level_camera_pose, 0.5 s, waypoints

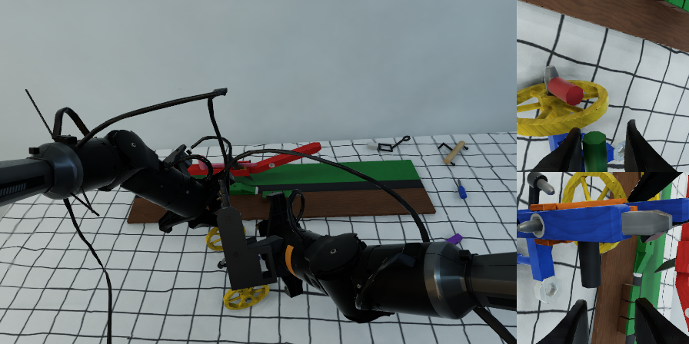R -12 436 303, -40 63 67, -15 -77 62, 25. L -84 447 352, 50 84 22, 80 -54 25, 22. Camera 550, -4 70 72, 100 5 0
R497609326460563567485423562025 L479612338550584522580446525022

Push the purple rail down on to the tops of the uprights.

R519579339478555581529425559026 L489597344548581534587452492023
